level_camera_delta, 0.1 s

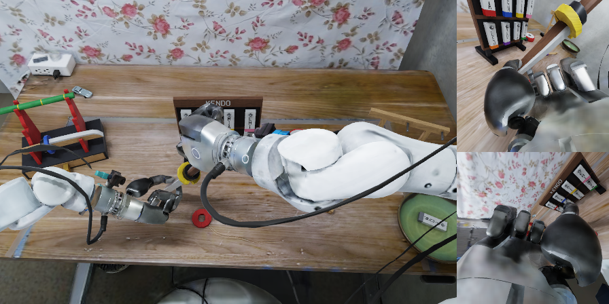R -29 529 411, 5 72 69, 99 5 -13, 65, tips 23 -121 250, 23 -200 249, 29 -143 144, 51 -138 138, 63 -148 117. L -133 760 436, 61 13 78, 65 47 -59, 11, tips -40 158 226, -39 180 226, -14 157 133, 6 160 130, 24 168 117. Camera 877, 0 82 57, 100 0 0

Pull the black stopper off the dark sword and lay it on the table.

R476517483483500515502t500500500i500500500l500500500 L500500500500500500489i500500500
